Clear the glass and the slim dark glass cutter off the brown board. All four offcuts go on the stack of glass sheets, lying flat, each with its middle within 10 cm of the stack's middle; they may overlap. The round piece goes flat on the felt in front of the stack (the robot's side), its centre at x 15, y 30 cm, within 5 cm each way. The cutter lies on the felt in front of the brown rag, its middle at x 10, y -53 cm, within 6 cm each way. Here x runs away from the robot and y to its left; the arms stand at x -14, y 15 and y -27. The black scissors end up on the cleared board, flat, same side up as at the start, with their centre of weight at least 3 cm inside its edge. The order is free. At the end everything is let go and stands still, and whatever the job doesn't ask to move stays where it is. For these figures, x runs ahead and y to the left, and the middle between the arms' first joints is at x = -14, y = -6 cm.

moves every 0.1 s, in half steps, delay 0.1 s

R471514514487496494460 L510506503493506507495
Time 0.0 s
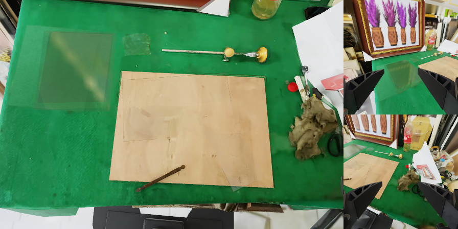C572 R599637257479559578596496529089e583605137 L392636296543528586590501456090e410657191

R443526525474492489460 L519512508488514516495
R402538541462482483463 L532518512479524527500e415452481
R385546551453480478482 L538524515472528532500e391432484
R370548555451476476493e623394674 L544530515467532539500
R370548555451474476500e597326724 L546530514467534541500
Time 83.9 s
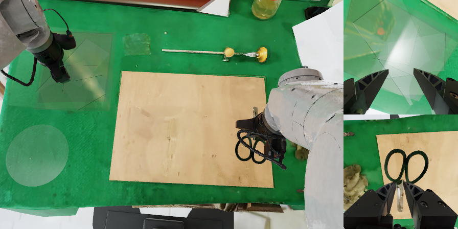C572 R555673287500600501400500508017e538543244 L416682336499600500543501410068e403589263

R482566500 L506514499
R492562501 L502504500
R500544500 L504500503
R500528500e512518515 L502498504
R501512504 L504498501
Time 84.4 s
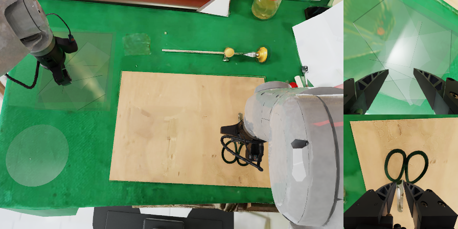C572 R551687287500600500400500507017e535551251 L416685336499600500543500410068e403592263

L504498501
L504498501
L502498502
L502498502
L502498504
L502498504
L502498502
L504498501
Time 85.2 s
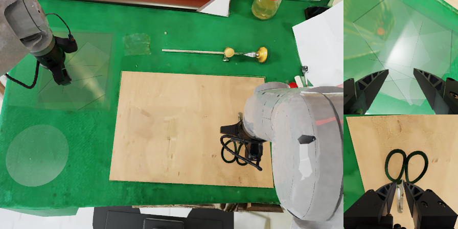C572 R551687288500600501400500507017e537552252 L416685336499600500543500410068e403592263

L504498501
L504498501
L504498501
L504498501
R500498500500500500528 L504498501500500498520
R500498500500500500528 L502500502500500500520
R500500500500500500521 L502500502500500500516
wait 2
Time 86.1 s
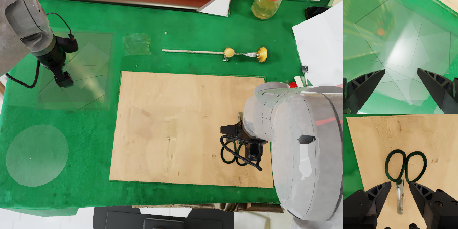C572 R551687288500600500400500507043e537552252 L417685336500600500543500410086e403592263

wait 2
R500484500 L500484500
R500468500 L500470500
R500426502 L498428502
R500394500 L496394501
R501404506 L495398507
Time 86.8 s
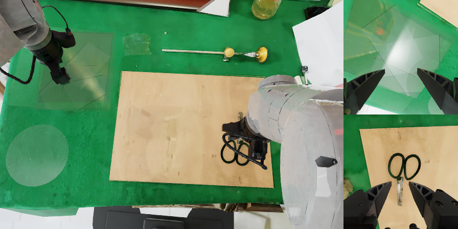C572 R550677287500600499400500507043e536546247 L417675336500600499543499410087e402588263

R502428502 L495422505
R502462500 L496462501
R502486502 L496486502
L496500499
hold
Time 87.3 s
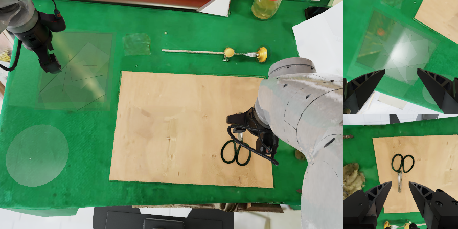C572 R550665288500600501400500507043e535538239 L417662337500600500543500410087e401580261

hold
hold
hold
hold
hold
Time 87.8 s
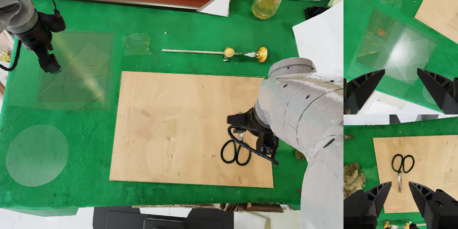C572 R550665288500600500400500507043e535538239 L417662337500600500543500410087e401580261

hold
hold
hold
hold
hold
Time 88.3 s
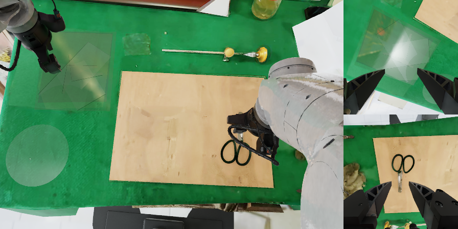C572 R551665288500600500400500507043e535538239 L417662337500600500543500410087e401580261

done
